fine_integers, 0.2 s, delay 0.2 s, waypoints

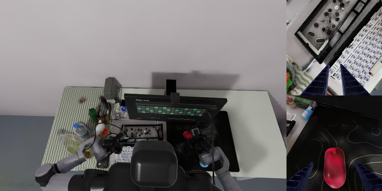R 348 -299 66, 65 23 -72, 33 -94 0, 93. L 273 178 86, 31 -35 -88, -76 -65 -1, 27. Camera -29 -7 1339, 48 3 -88, 3 -100 -2
34820,-29905,6608,-27638,-4722,-11142,9342,27262,17834,8635,26039,-12054,6557,2706

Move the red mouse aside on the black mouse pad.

34616,-29969,2614,-27645,-4757,-11107,9420,27258,17842,8627,26029,-12073,6532,2682
